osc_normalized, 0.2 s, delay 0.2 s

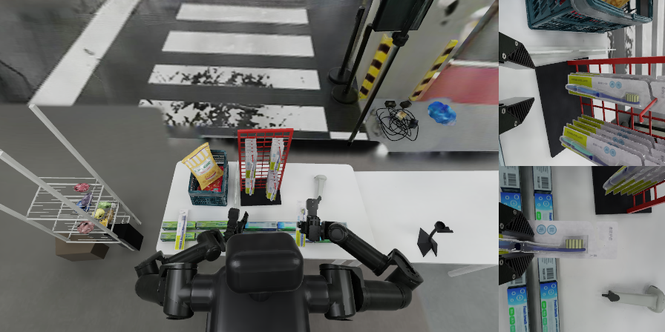R 362 -246 193, 43 -3 -90, -7 -100 0, 21. L 438 70 142, 79 -20 -58, -20 -98 6, 37. Camera -89 33 1429, 54 0 -84, 1 -100 1

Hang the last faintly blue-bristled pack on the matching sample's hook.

[0.045, 0.307, 0.021, -0.009, -0.194, 0.022, 0.73, -0.085, 0.365, -0.039, 0.024, 0.223, 0.050, 0.31]
